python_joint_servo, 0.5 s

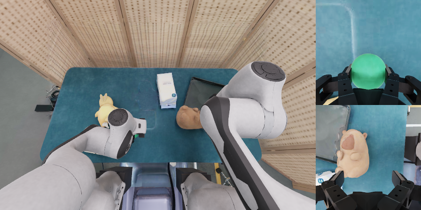R joints -1 -40 0 -154 0 112 45, 326 -254 300, -3 0 -100, -100 2 3, 85. L joints -6 -17 -23 -172 -16 155 30, 282 122 96, 0 0 -100, -100 -2 0, 49. Camera 156 -14 857, 37 -1 -93, 2 -100 1
right.servo_j([-0.018, -0.699, 0.002, -2.683, 0.004, 1.955, 0.791])
right.gripper.move(0.085)
left.servo_j([-0.113, -0.304, -0.397, -3.003, -0.282, 2.706, 0.531])
left.gripper.move(0.049)

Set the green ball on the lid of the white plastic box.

left.servo_j([0.164, -0.490, -0.628, -3.067, -0.555, 2.583, 0.849])
left.gripper.move(0.009)
